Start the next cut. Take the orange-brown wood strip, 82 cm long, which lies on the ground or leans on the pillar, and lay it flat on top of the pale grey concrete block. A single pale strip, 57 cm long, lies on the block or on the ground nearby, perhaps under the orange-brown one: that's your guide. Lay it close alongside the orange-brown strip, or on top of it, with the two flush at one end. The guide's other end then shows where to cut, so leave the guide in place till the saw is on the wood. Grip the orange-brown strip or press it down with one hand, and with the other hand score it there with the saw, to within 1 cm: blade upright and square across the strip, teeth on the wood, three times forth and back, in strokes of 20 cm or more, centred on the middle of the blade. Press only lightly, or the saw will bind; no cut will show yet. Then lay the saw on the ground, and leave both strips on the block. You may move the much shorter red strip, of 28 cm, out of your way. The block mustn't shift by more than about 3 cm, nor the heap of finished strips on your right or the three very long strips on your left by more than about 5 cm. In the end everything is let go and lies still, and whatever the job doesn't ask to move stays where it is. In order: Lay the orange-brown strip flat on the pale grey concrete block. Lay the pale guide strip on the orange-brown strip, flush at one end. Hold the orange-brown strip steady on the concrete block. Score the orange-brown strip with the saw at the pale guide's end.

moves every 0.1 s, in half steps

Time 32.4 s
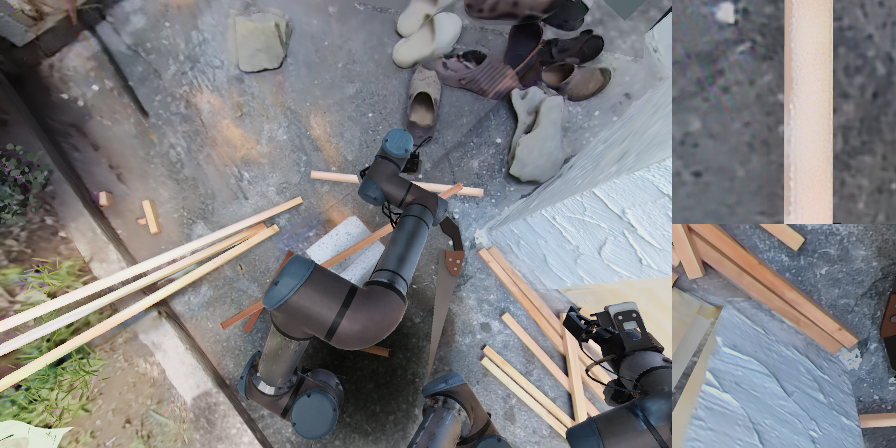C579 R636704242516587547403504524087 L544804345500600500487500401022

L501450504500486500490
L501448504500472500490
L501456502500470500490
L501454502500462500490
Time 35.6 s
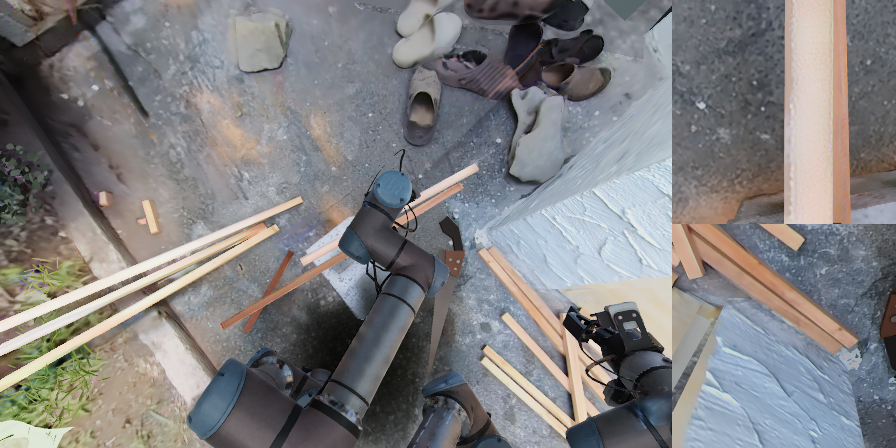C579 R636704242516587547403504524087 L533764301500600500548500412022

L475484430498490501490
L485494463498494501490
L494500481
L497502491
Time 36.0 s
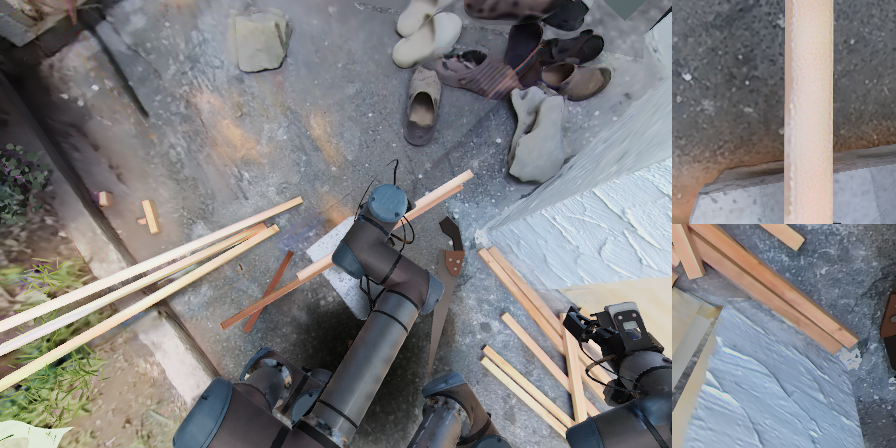C579 R636704242516587547403504524087 L530762295500600500551500414022

L498502494
hold
hold
hold
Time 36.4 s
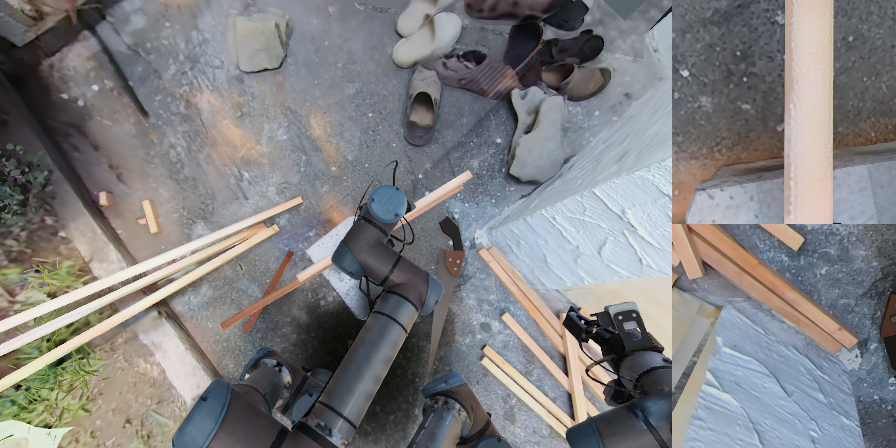C579 R636704242516587547403504524087 L530762294500600499551500414022

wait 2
L503512501
L503524501
L502536499
L502544499
L500548500
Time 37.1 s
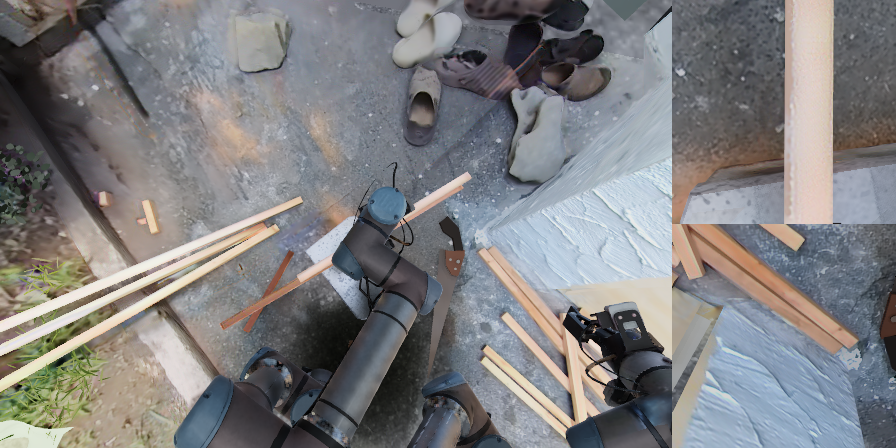C579 R636704242516587547403504524087 L530766294500600499551499414022

L499550498
L499550498500502500490
L499540498
L500540500
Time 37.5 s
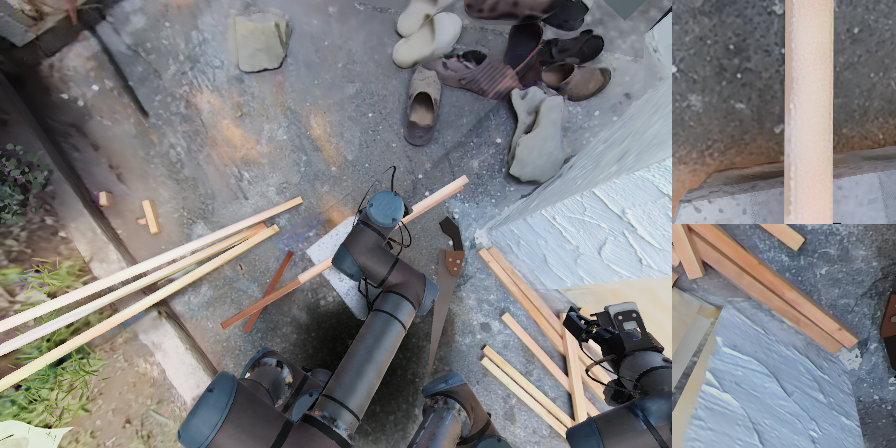C579 R636704242516587547403504524087 L530772294500600499551499414022

L500542500
L500542500
L500540500
L500534500
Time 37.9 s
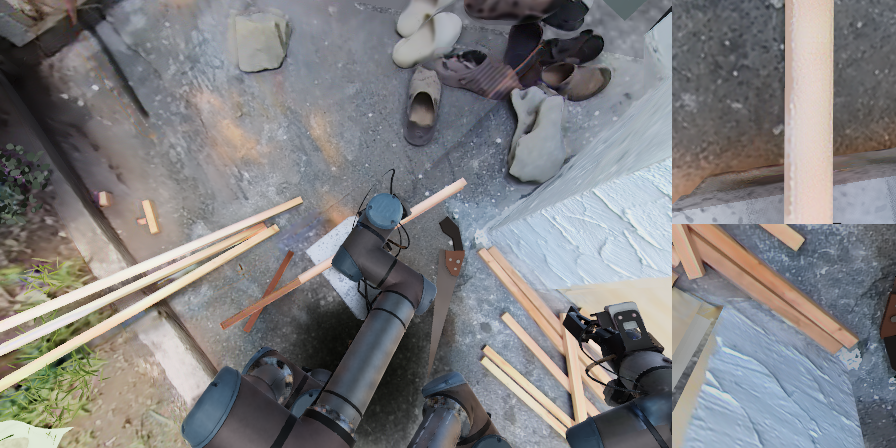C579 R636704242516587547403504524087 L530776294500600499551499414022

L500528500
L500524500
L501520502
L501516502
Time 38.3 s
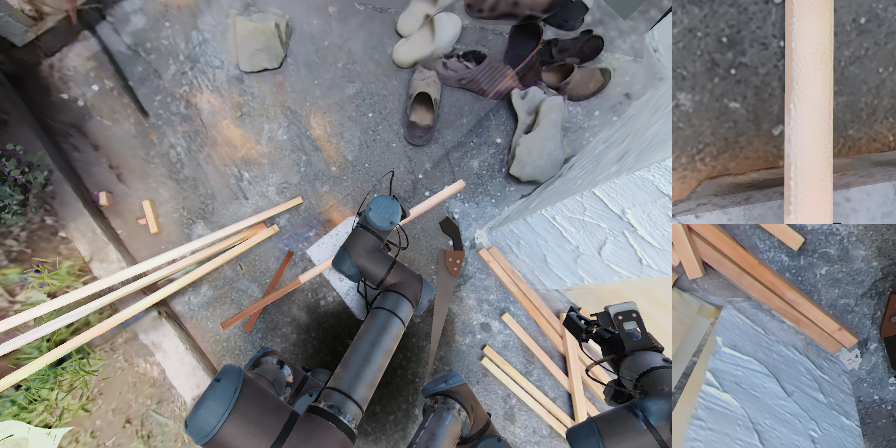C579 R636704242516587547403504524087 L530779294500600499551499414022

L501514502
L500510500
L500508500
L500504500500500500533
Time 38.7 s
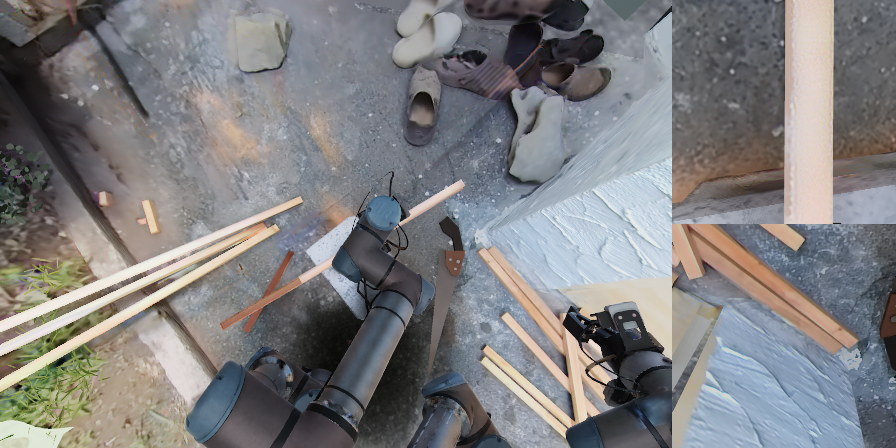C579 R636704242516587547403504524087 L530780294500600500551500414022

L500502500500500500533
L500502500500500500533
L500502500500500500533
L500502500500500500531
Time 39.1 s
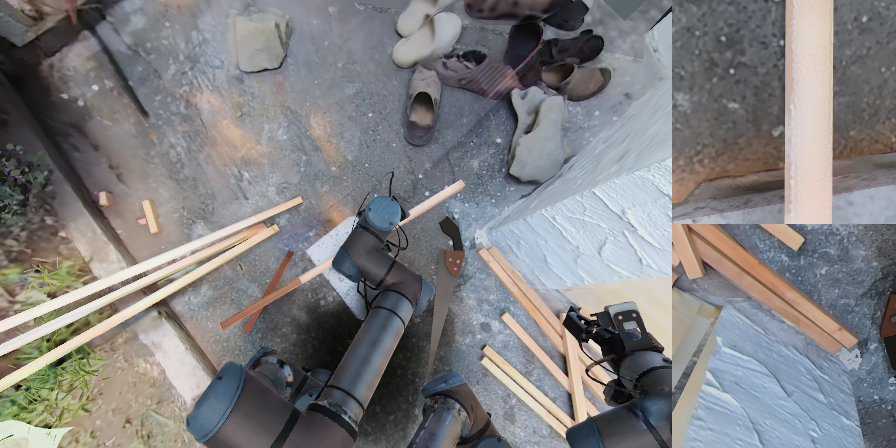C579 R636704242516587547403504524087 L530781294500600500551499414045

L500500500500500500517
L500488500
L500476500
L500464500
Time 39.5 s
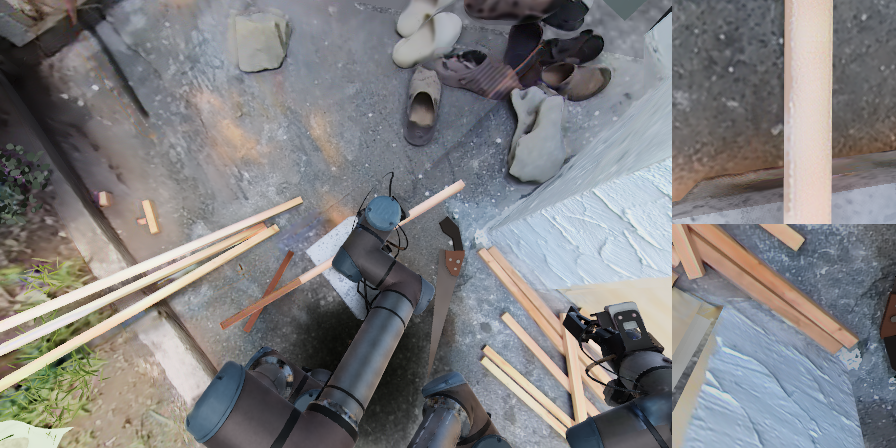C579 R636704242516587547403504524087 L530780294500600499551499414055

L503452501
L501448502
L501446502
L501450502
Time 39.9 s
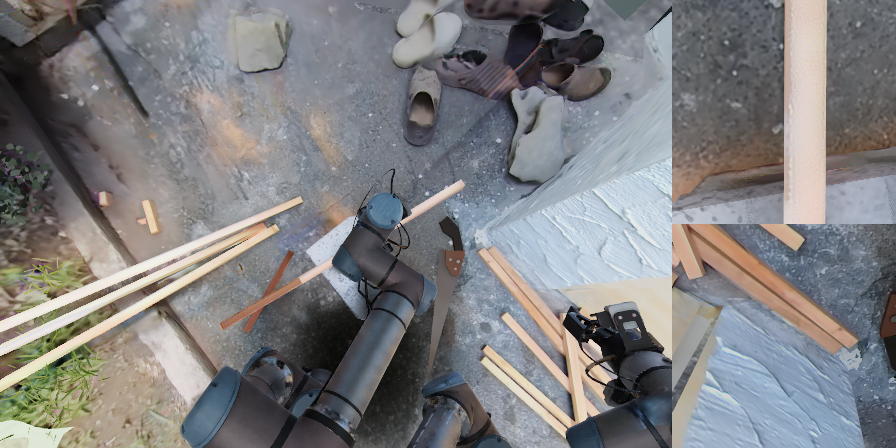C579 R636704242516587547403504524087 L530775294500600499551499414055

L501462502
L501474502
L501484502
L500490500
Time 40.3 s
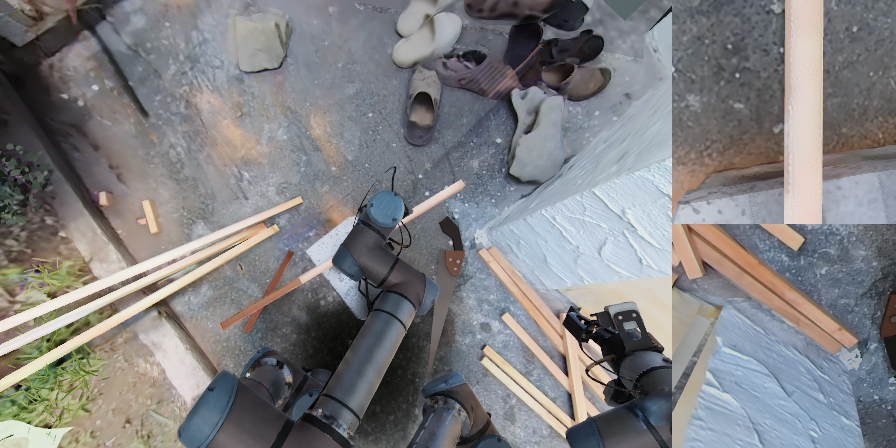C579 R636704242516587547403504524087 L530771294500600499551499414055

L500494500
hold
hold
hold
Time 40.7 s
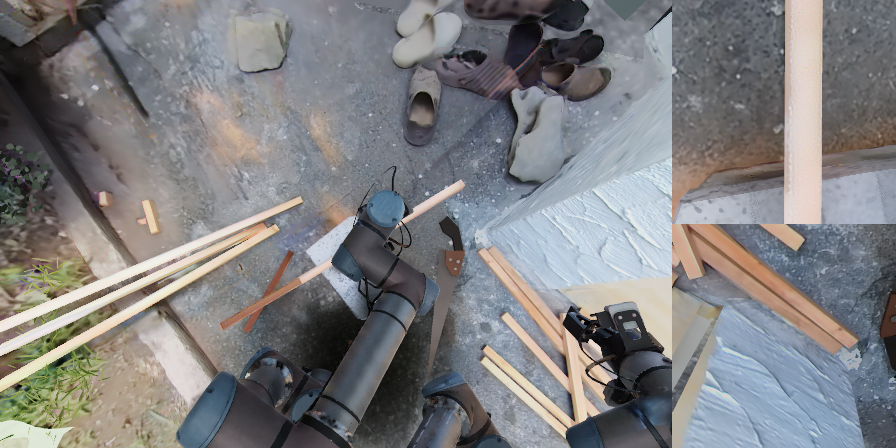C579 R636704242516587547403504524087 L530770294500600499551499414055

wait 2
R499510509499498503500
R494536534492494509500
R483580569482488521500
R461632610470480529500
R429684642457474535500
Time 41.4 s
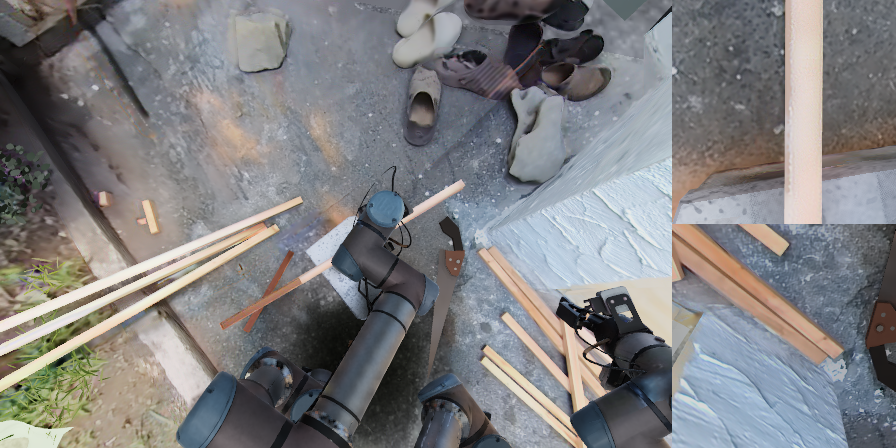C579 R634712249507590542402498520087 L530771294500600500551500414055

R434656619465478527500
R402686628458474525500
R372708623453472522500
R391670596461478515500
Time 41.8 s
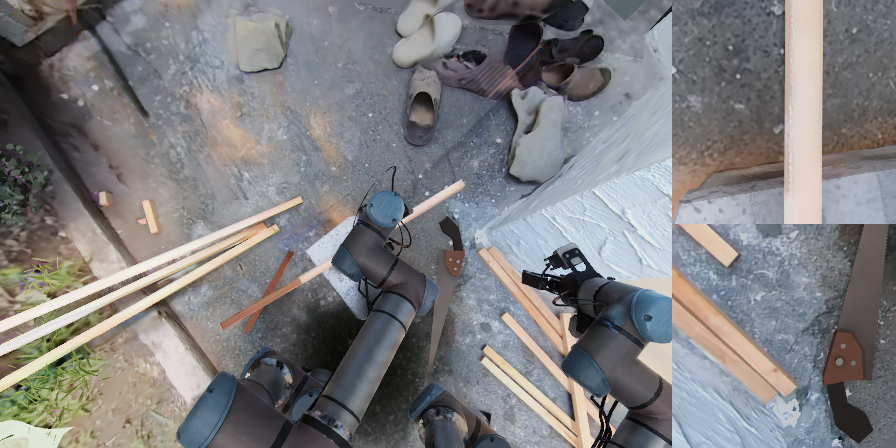C579 R623734265492596526401489510087 L530771294500600500551499414055

R370682586458476512500
R371672569461478509500
R386646551466482505500
R417606534476486504500
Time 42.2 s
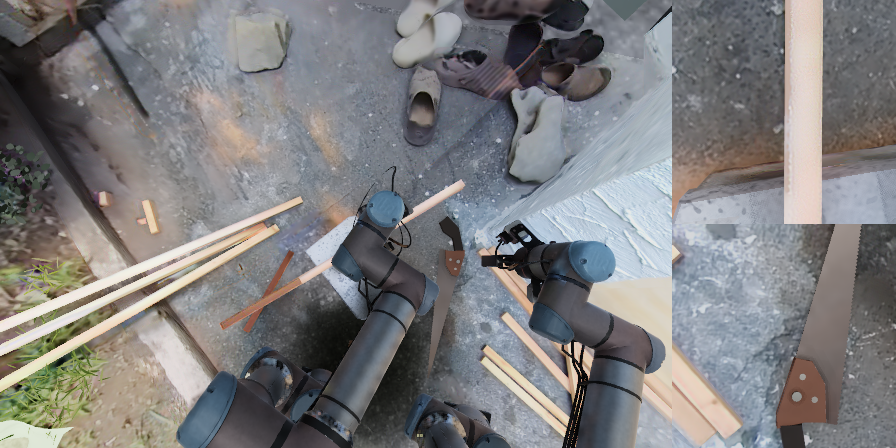C579 R609755274486599509401486503087 L530771294500600499551499414055

R448566520485492501500
R472534510494496500500
R487516504
R492508503
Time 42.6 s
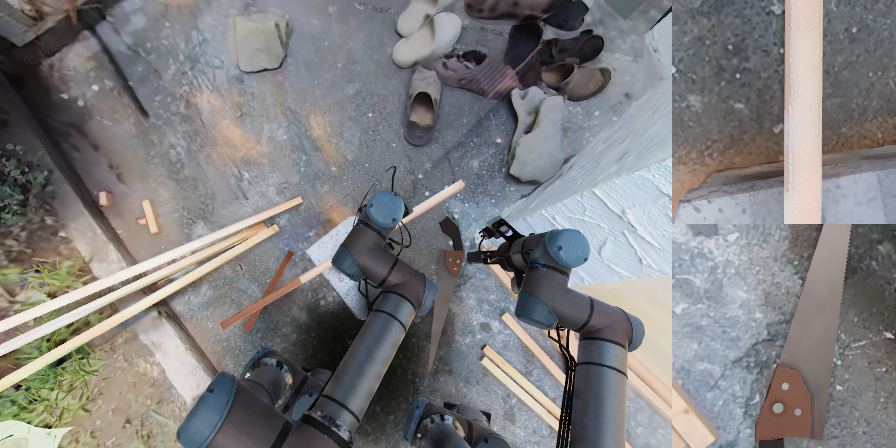C579 R604760276486599504401486501087 L530771294500600499551499414055

R496506501
hold
hold
hold
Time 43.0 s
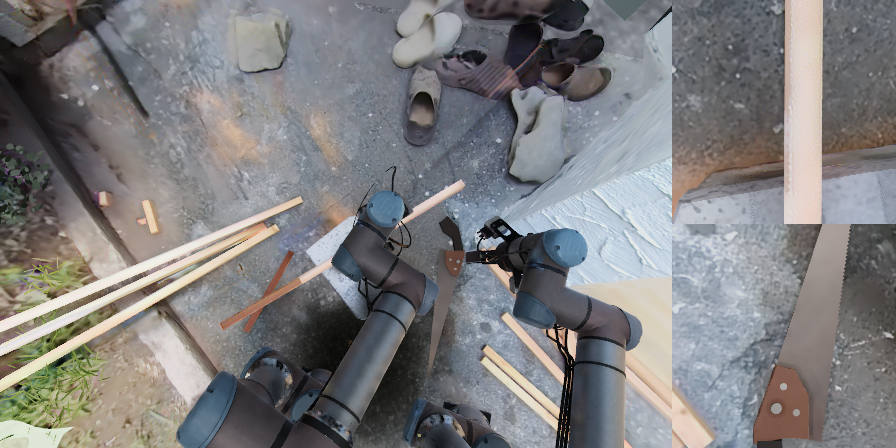C579 R603761276486599504401486501087 L530771294500600499551499414055

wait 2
R503518514499498498500
R502568550496492493500
R497636592494484483500
R486700623492476477500
R487672606493480479500
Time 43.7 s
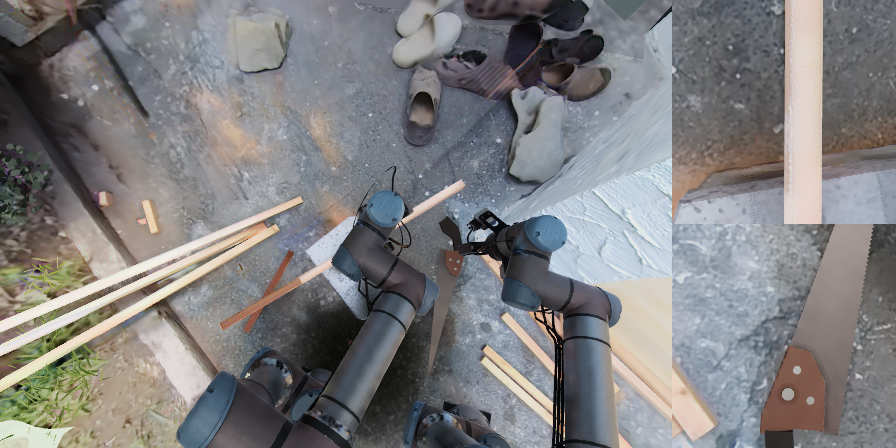C579 R603775285491600501400491496087 L530771294500600499551499414055

R477688601495478479500
R475658578496482482500
R479616556497486486500
R484576535499492492500
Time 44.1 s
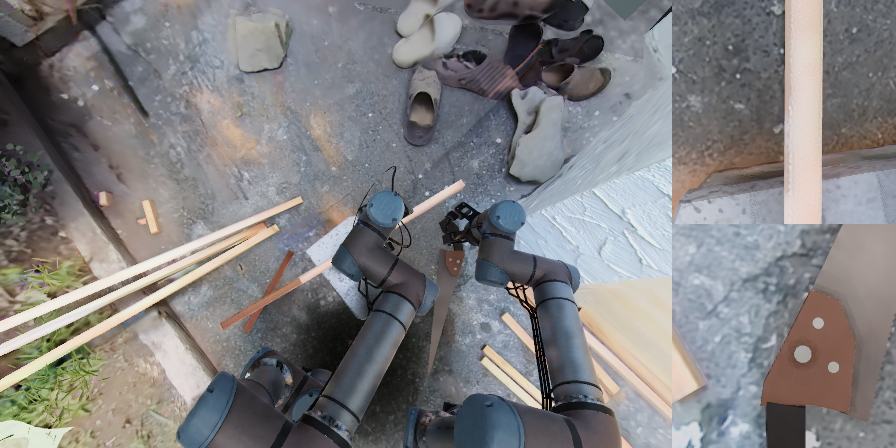C579 R601794295499600498401498488087 L530771294500600499551499414055

R492542520499496496500
R495520510
R498508507
R499502504
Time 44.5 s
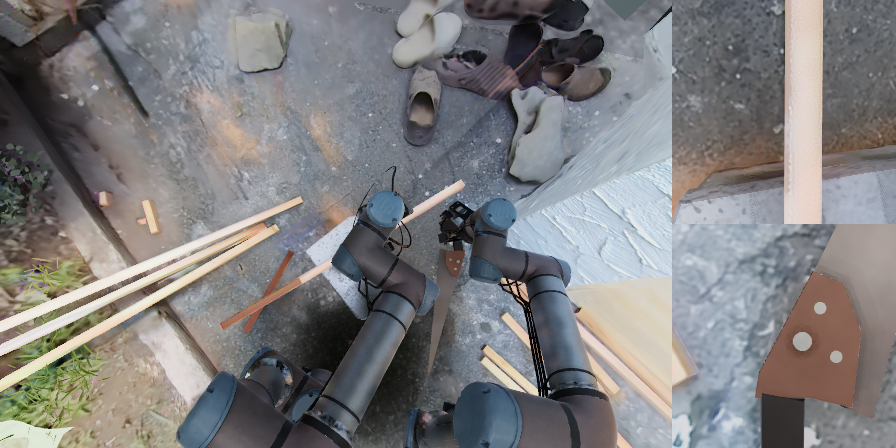C579 R600798296500600498401500487087 L530771294500600499551499414055

hold
hold
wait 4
L475498496
L410494482
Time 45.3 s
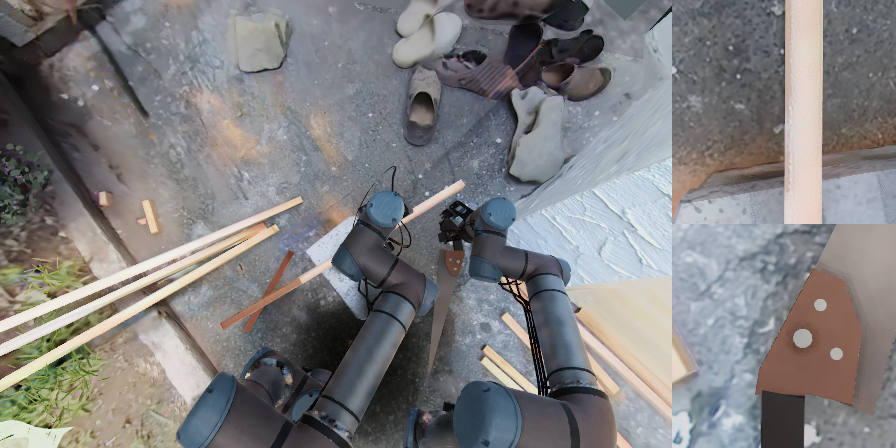C579 R600798297500600498401500487087 L530770294500600500551500414055

L318490453
L229492409
L263494415
L229502371
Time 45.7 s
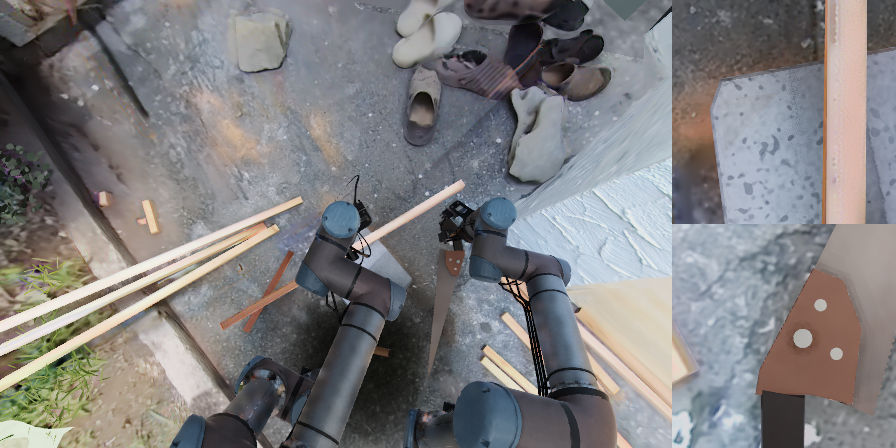C579 R600798297500600498401500487087 L504769287500600500551500414055

L303506395
L283514356
L283524326
L328522353
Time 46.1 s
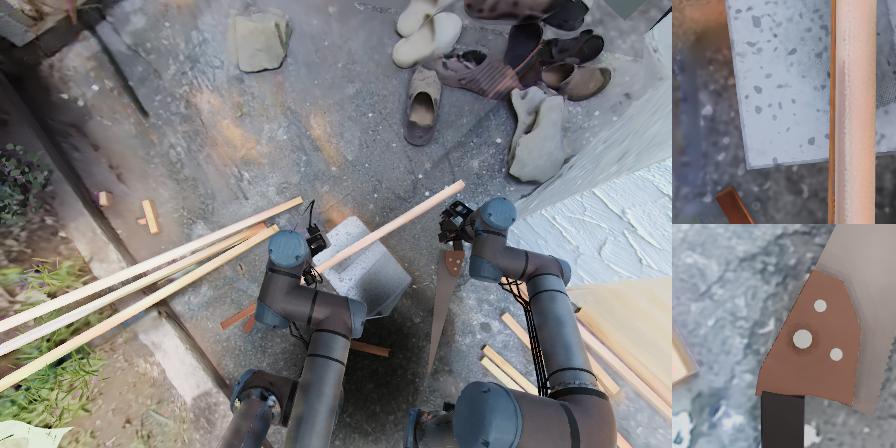C579 R600798296500600498401500487087 L477770271500600500551500414055

L345528347
L386526374
L423520410
L455514441
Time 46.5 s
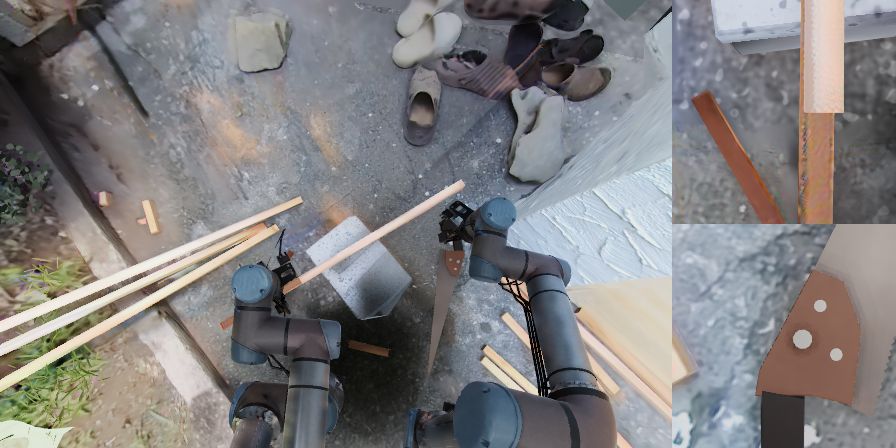C579 R600798296500600498401499487087 L462773256500600500551500414055

L476508466
L490506482
L494504489
L498504494
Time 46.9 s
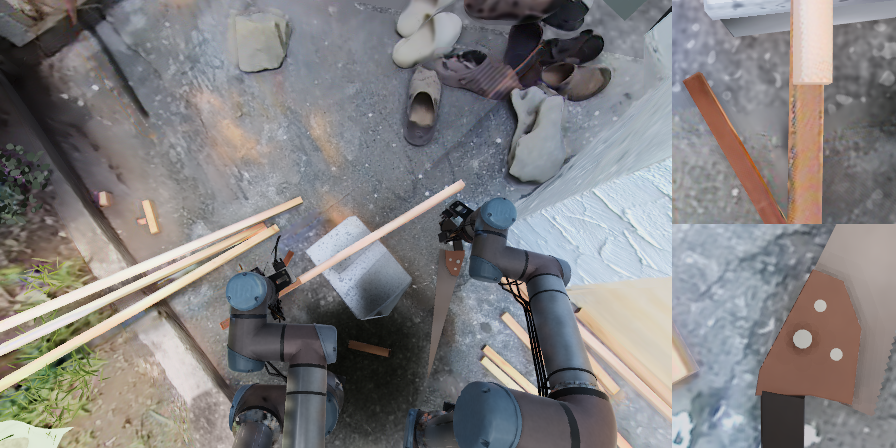C579 R600798296500600498401500487087 L460773253500600500551500414055

L499502496
hold
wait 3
L501510502
L503520501
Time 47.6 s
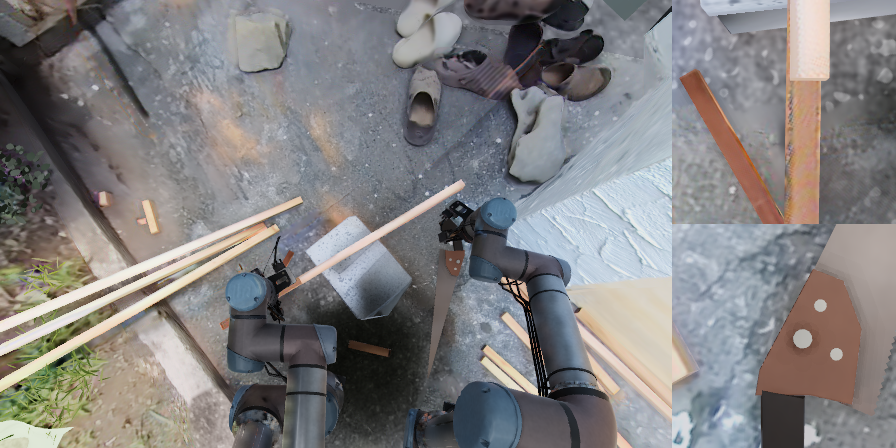C579 R600798297500600498401500487087 L460774252500600499551499414055

L503526501
L503530501
L503530501
L503530501
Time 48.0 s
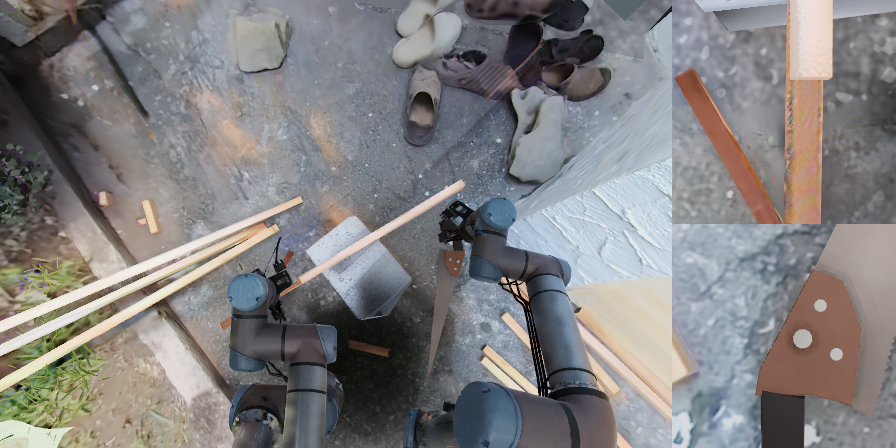C579 R600798297500600498401500487087 L460777253500600499551499414055

L503522501
L501520502
L501520502
L501518502
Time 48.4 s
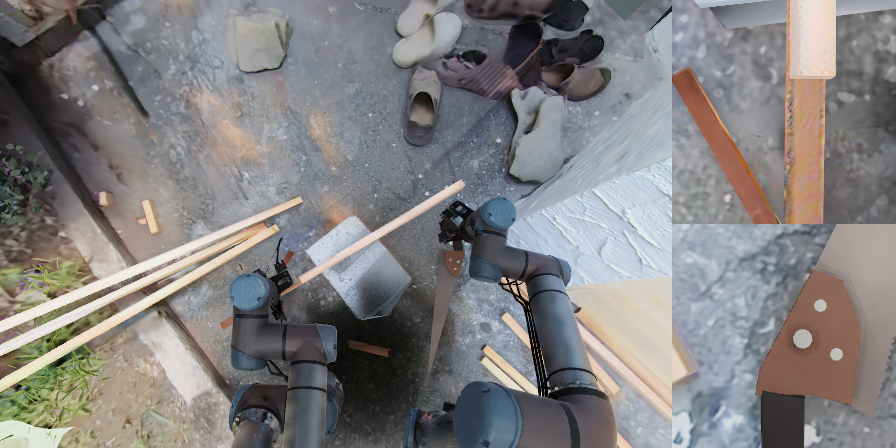C579 R600798296500600498401500487087 L460780253500600499551499414055

L501518502
L501518502
L500516500
L500514500
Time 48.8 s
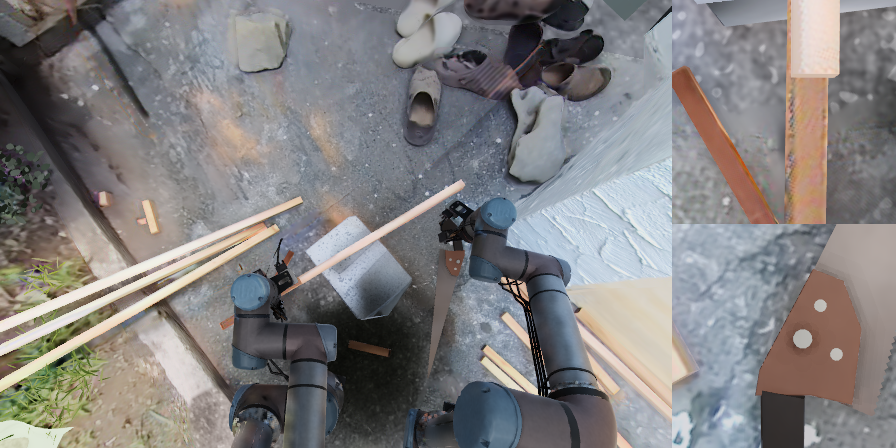C579 R600798296500600498401500487087 L460782253500600499551499414055

L500512500
L500510500
L501510502
L501510502
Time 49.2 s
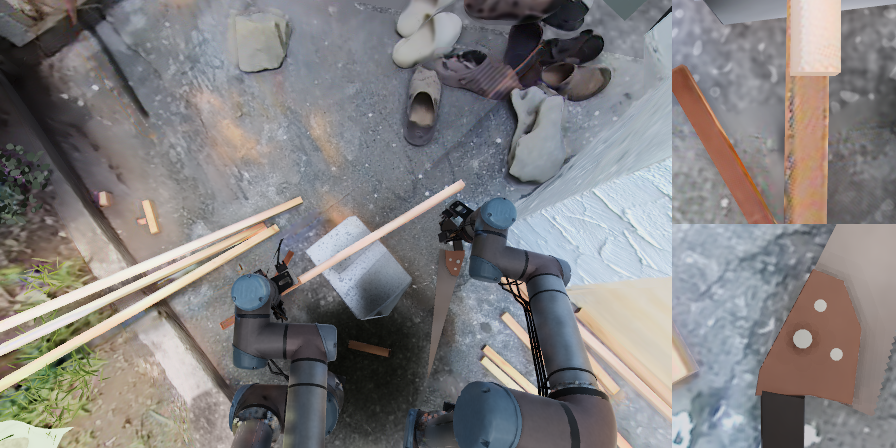C579 R600798296500600498401500487087 L460783253500600499551499414055

L501510502
L501510502
L500508500
L500508500
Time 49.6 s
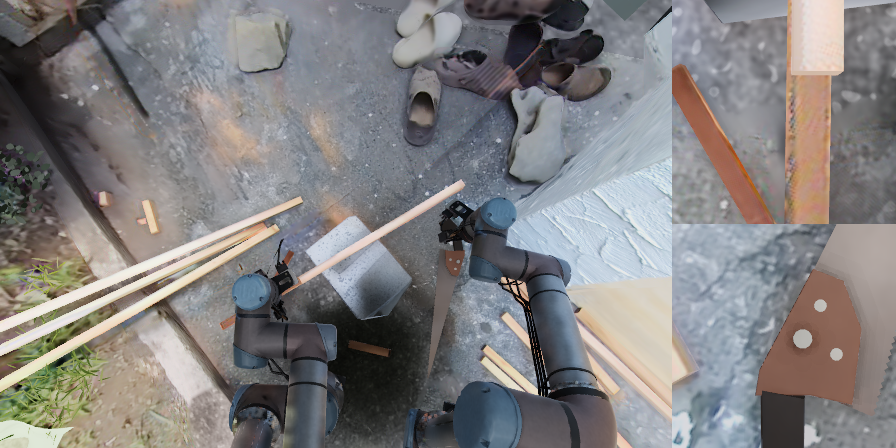C579 R600798296500600498401500487087 L460784253500600499551499414055

L500508500
L500508500
L501508502
L501508502
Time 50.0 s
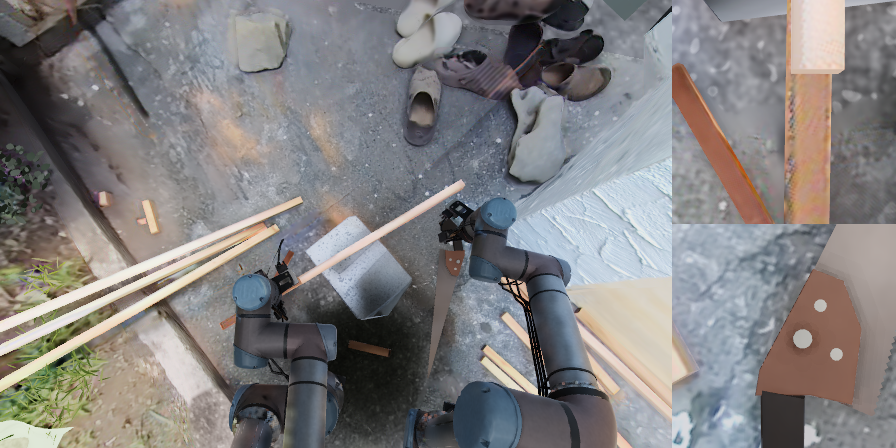C579 R600798296500600498401500487087 L460785253500600499551499414055

L501508502
L500506500
hold
L500502500502498499460
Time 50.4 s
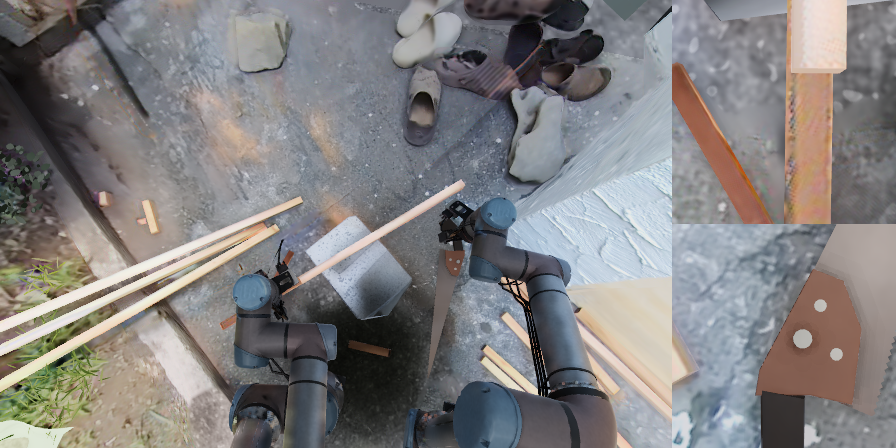C579 R600798296500600498401500487087 L460786253500600499551499414055

L500500500502498499460
L501500502502498499460
hold
L501500502501500502460
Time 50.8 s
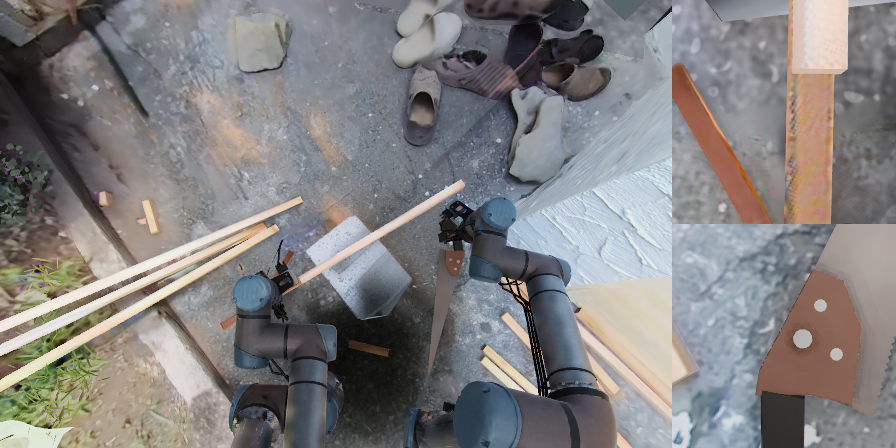C579 R600798297500600498401500487087 L460786253500600500551500414028

L500500500501500502466
L500500500500500500478
L500500500500500500478
L500500500500500500478
hold
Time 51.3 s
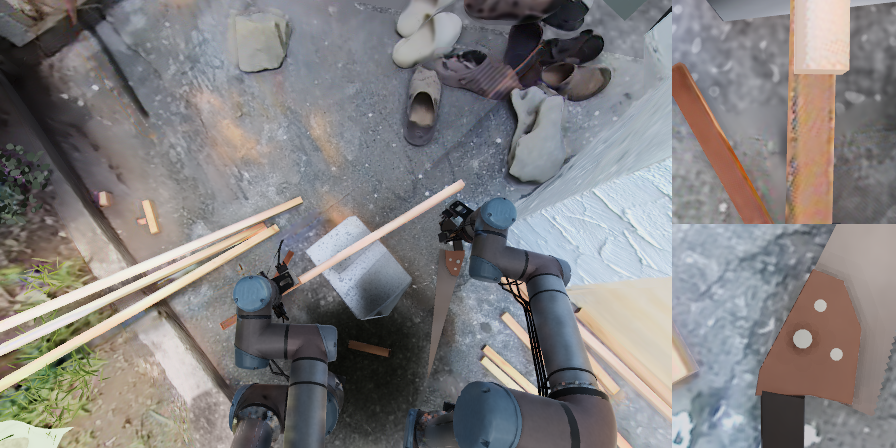C579 R600798296500600498401500487087 L460786253500600500551500414022

R504512499500500500460
R508522497500500500460
R511534496500500500460
R515542495
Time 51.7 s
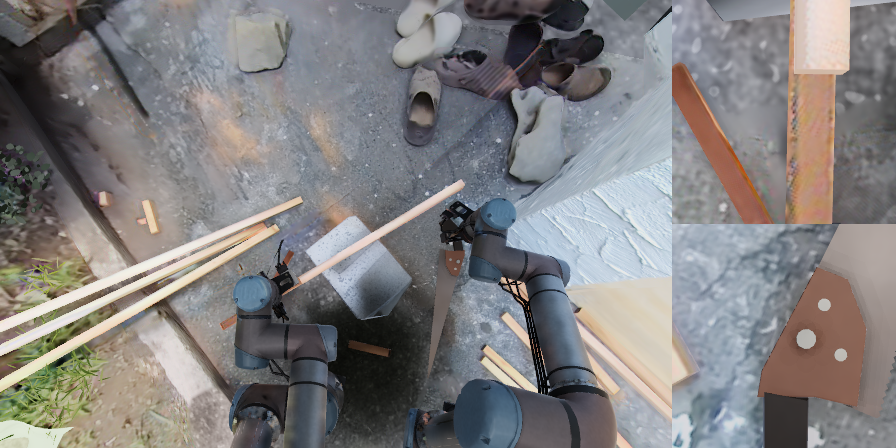C579 R601800296500600498401500487066 L460786253500600500551500414022

R517546494500500500474
R513538496500500500489
R509540495
R505540496
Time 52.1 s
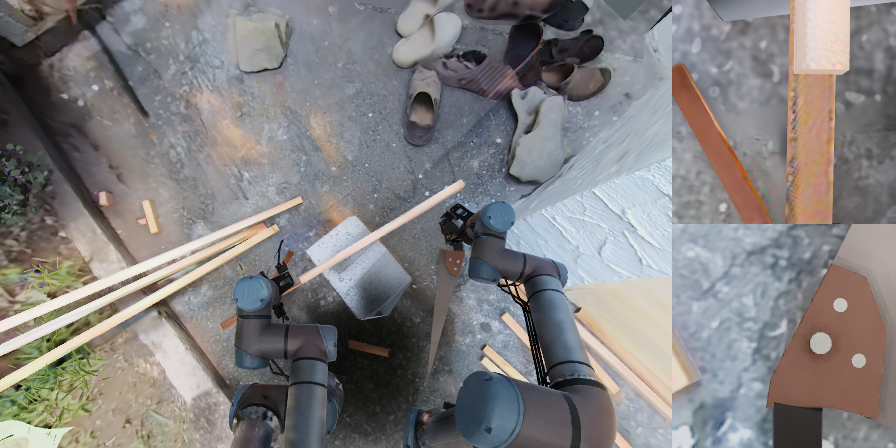C579 R602805296500600498401500487047 L460786253500600500551500414022

R503538497
R503536497
R501536497
R502530499
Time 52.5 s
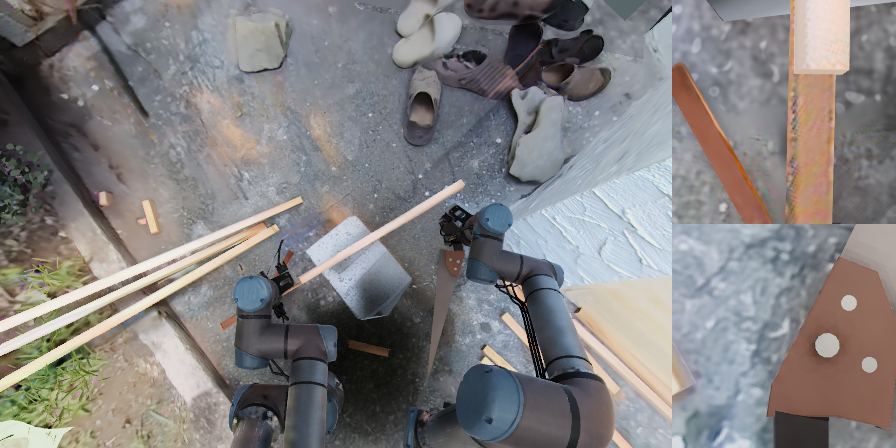C579 R602809296500600498401500487047 L460786253500600500551500414022

R502526499
R502518499
R501512497
R499508498500500500460
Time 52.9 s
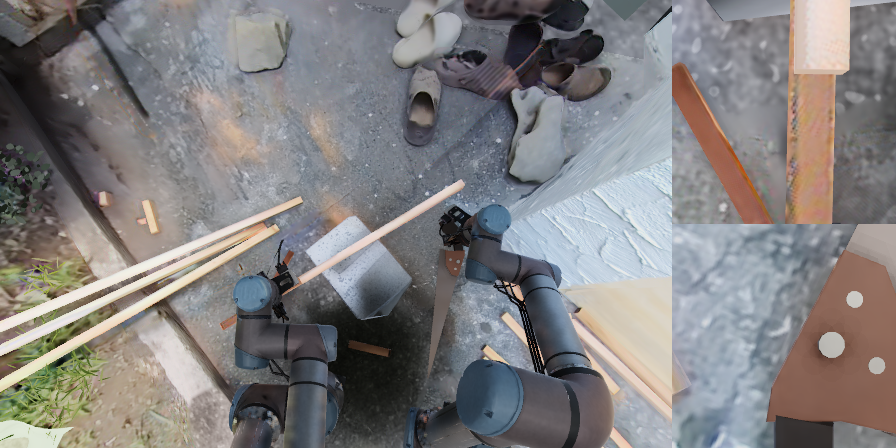C579 R603811296500600498401500487047 L460786253500600500551500414022

R499504498500500500460
R499502498500500500460
hold
R500502500500500500466
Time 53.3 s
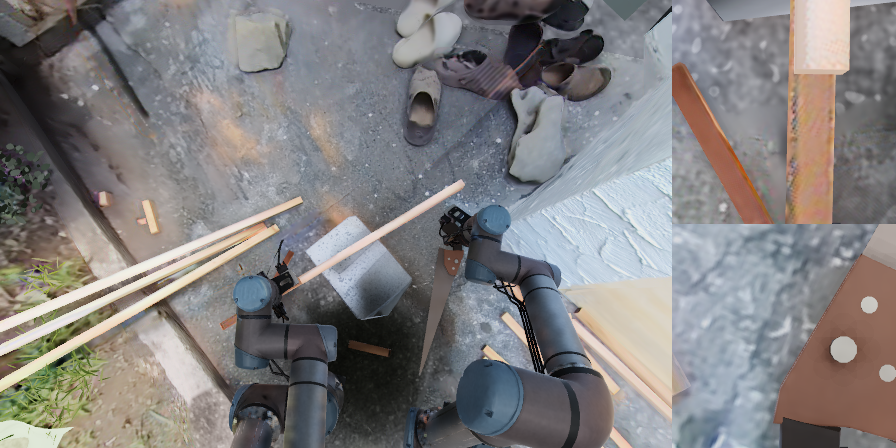C579 R603811296500600498401500487030 L460786253500600500551500414022

R500502500500500500470
R500502500500500500470
R500502500500500500470
R500490500
R500478500
R499466498
R500454500
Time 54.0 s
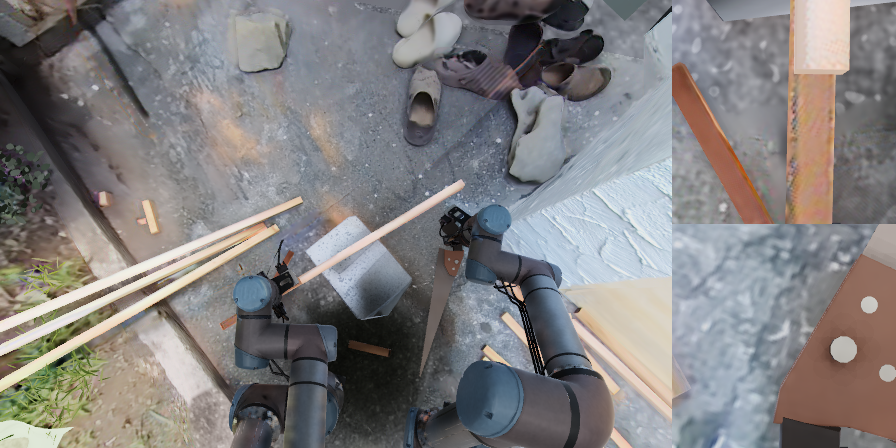C579 R602810295500600498401499487030 L460786253500600500551500414022

R501448502
R501446502
R501452502
R501464502
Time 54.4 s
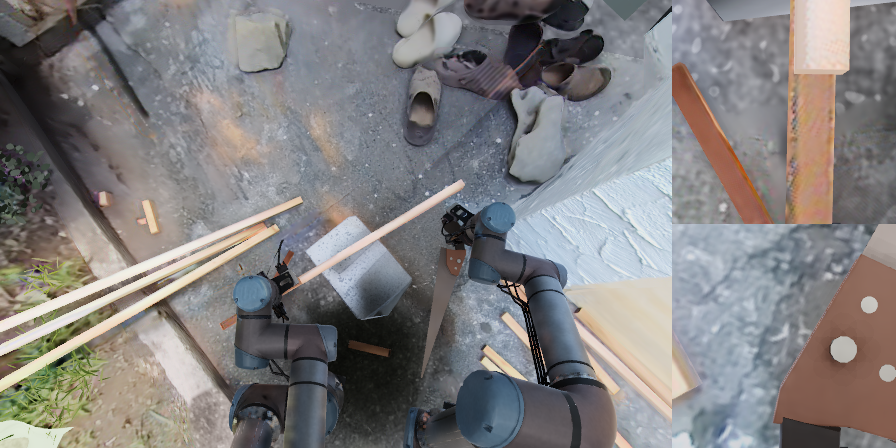C579 R602805295500600498401499487030 L460786253500600500551500414022

R501474502
R501484502
R501490502
R501492502
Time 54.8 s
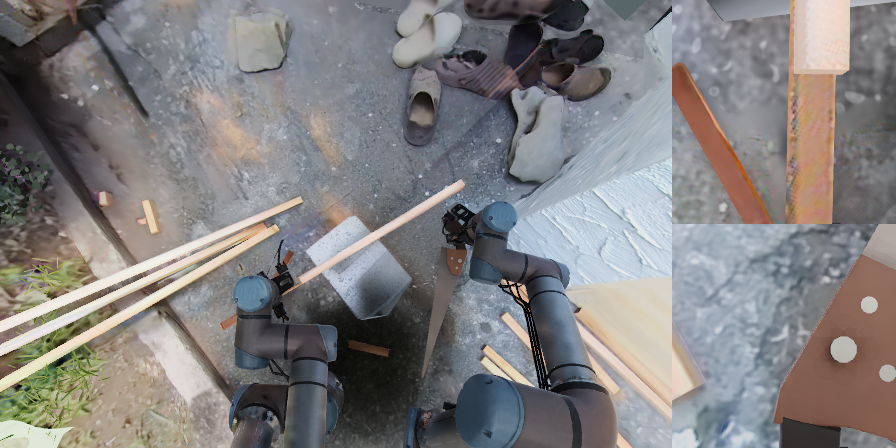C579 R602803295500600498401499487030 L460786253500600500551500414022

R501494502
R501494502
R501496502
hold
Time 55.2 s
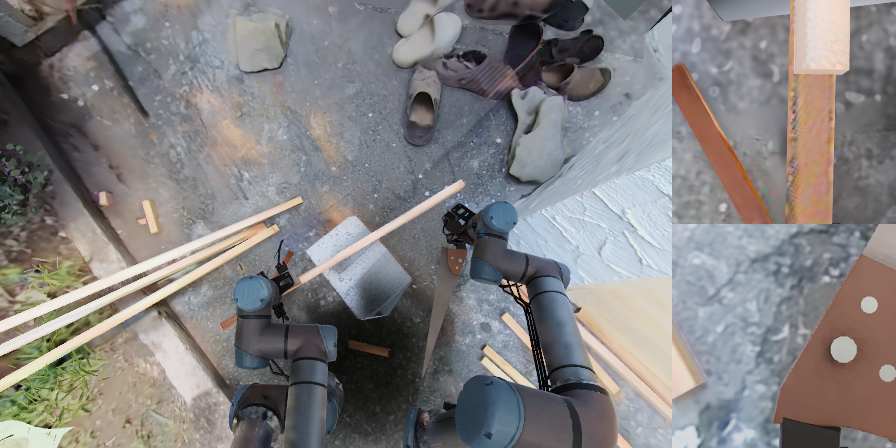C579 R602802296500600498401500487030 L460786253500600500551500414022

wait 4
R503496495500502500490
R507484483499512503490
R514462461497528505490
R521440432495546510490
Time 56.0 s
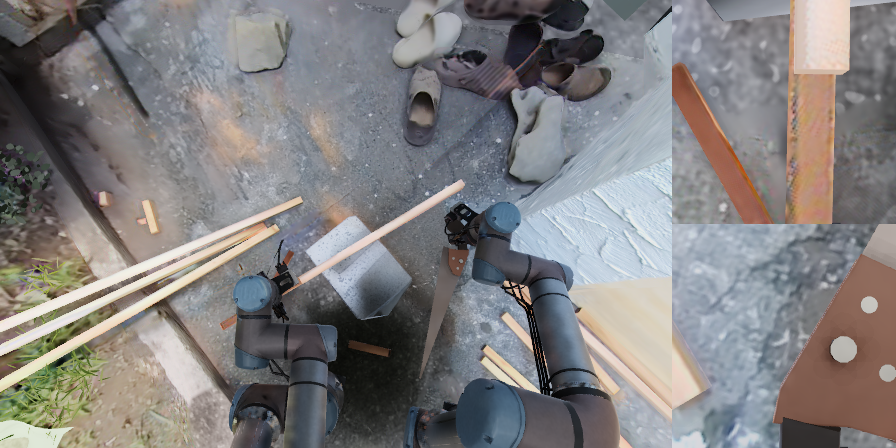C579 R603800294499600498400499492030 L460786253500600500551500414022

R526418403492566515490
R528398375490584520490
R522386351489598523490
R513378331485612526490
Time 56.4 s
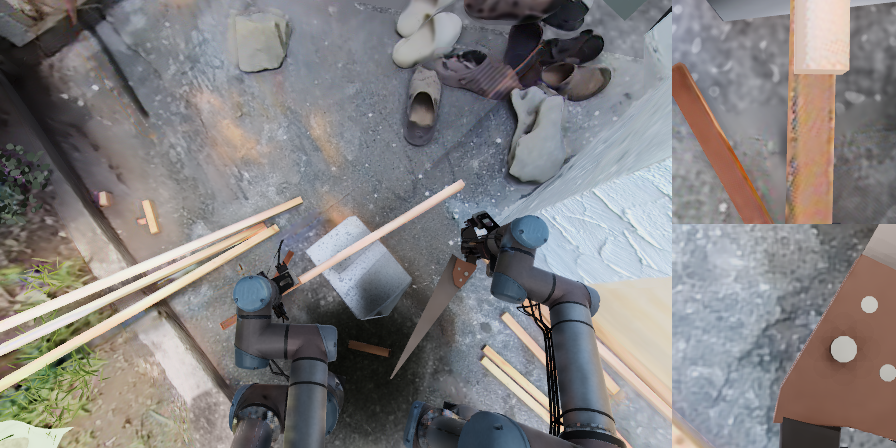C579 R607788280491599496403492524030 L460786253500600500551500414022

R498378317482622527490
R482382308479630530490
R463392308477634531490
R448406313475634534490
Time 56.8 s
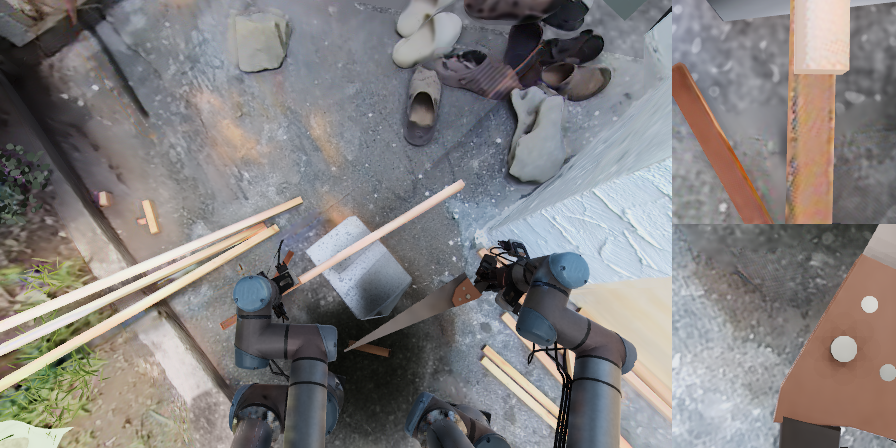C579 R606773258477597497430485570030 L460786253500600500551500414022

R433420324473632534490
R424436342473626534490
R418450363473618532490
R419464386474606530490
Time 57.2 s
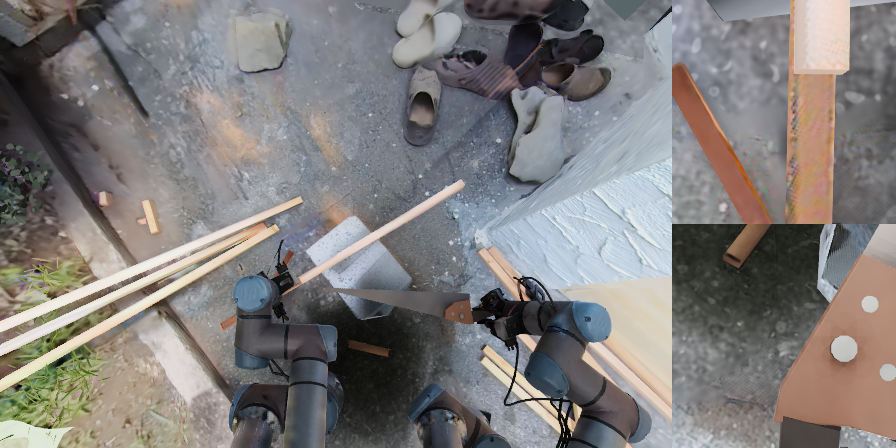C579 R598764238463593503478488597030 L460786253500600500551500414022

R425476407475590527490
R437486431480574523490
R452492451485554518490
R469496470491534511490
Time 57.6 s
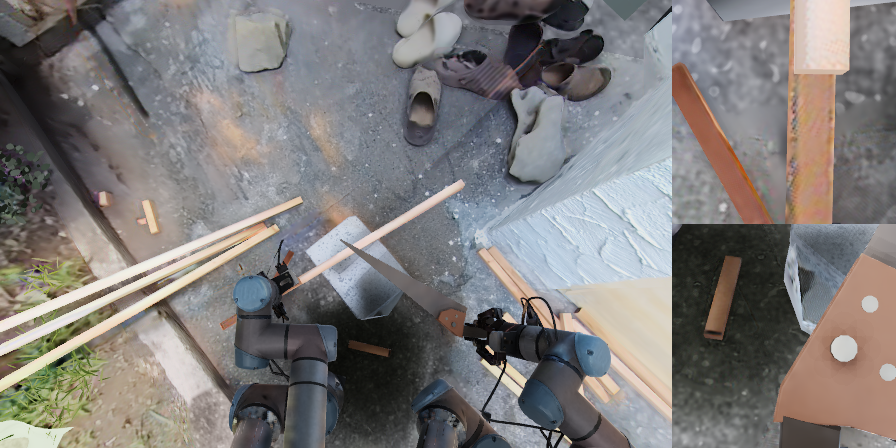C579 R590762229456590509512496599030 L460786253500600500551500414022

R482500483494520508490
R489500491497510505490
R494502496
R497502497
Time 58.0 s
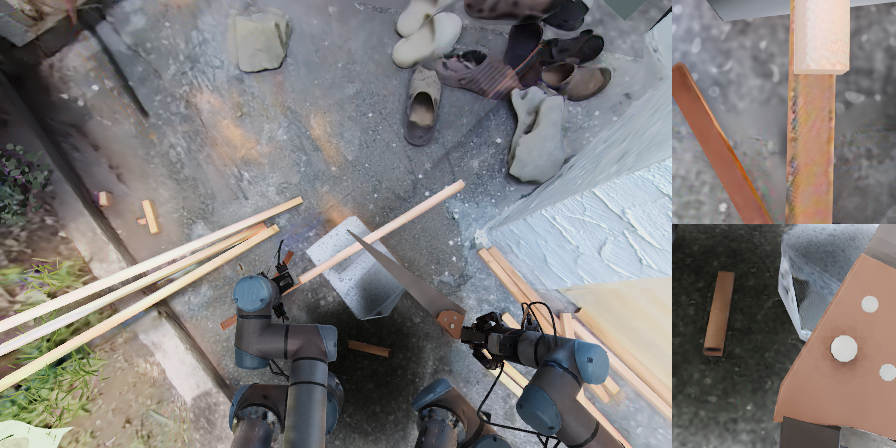C579 R589761227455589510518498598030 L460786253500600500551500414022

hold
hold
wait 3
R487502498497500503490
R449504487487500517490
